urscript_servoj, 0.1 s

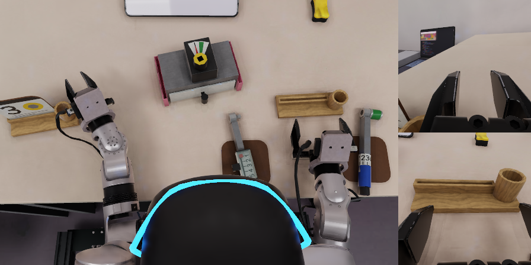R joints 13 -12 -14 -27 11 23 8, 271 -251 39, 96 -9 -25, -7 -99 12, 86. L joints -21 4 14 8 11 1 20, 377 264 78, 87 50 5, 50 -85 -17, 31. Camera 62 15 671, 30 -1 -95, -4 -100 0
servoj([0.2328, -0.2094, -0.2439, -0.4792, 0.1855, 0.3976, 0.1458]) # right
rq_move(2) # right
servoj([-0.3604, 0.0744, 0.2522, 0.1425, 0.1970, 0.0183, 0.3424]) # left
rq_move(165) # left

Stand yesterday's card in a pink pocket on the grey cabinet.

servoj([-0.6018, 0.0262, 0.3339, 0.3917, 0.2932, 0.0606, 0.6811]) # left
rq_move(167) # left
